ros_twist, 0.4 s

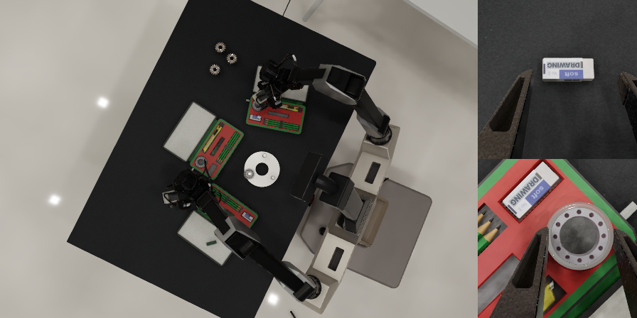R 429 -224 43, 32 52 -79, 86 -51 1, 43. L 585 247 50, 63 49 -60, 62 -79 1, 55. Camera 377 77 1464, 2 -5 -100, -90 -43 0

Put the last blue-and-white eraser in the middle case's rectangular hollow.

right_twist: {linear: {x: 0.000, y: -0.007, z: -0.007}, angular: {x: 0.00, y: 0.02, z: 0.00}}
right_gripper: {position: 0.000}
left_twist: {linear: {x: 0.033, y: 0.032, z: -0.052}, angular: {x: 0.00, y: 0.01, z: 0.05}}
left_gripper: {position: 0.056}
